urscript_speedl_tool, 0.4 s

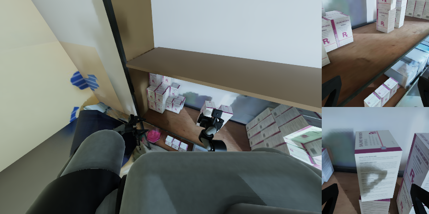R 317 463 367, 34 19 92, 94 -1 -35, 85. L -105 541 345, 94 15 30, 30 0 -95, 90. Base. Camera 662, 0 72 69, 100 0 0

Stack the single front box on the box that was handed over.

halt
